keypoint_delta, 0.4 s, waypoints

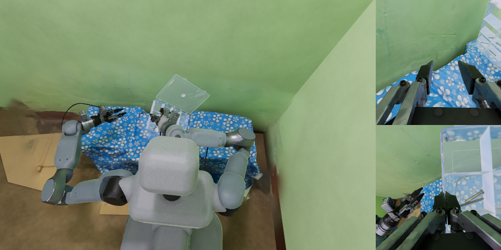R -193 939 600, -54 50 68, 72 69 7, 2. L -385 1012 668, 79 23 57, 61 -18 -77, 40. Camera 1235, 2 87 49, 100 -3 0

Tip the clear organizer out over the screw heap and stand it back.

R466498500492480505482477505 L500500500503499497497501504
